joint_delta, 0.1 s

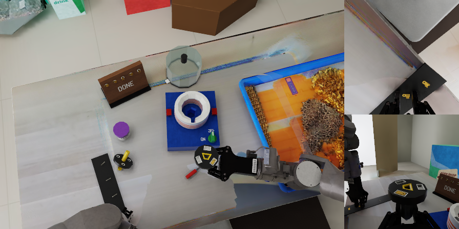R joints 4 75 -57 -110 46 -41 17, 313 -111 163, 44 90 1, 90 -44 0, 20. L joints -90 44 127 -129 4 40 -54, 236 151 14, 3 3 -100, -70 72 0, 21. Camera 160 26 985, 34 -11 -93, -31 -95 0

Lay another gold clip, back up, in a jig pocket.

R500500500500500500500480 L506498499501502505501493
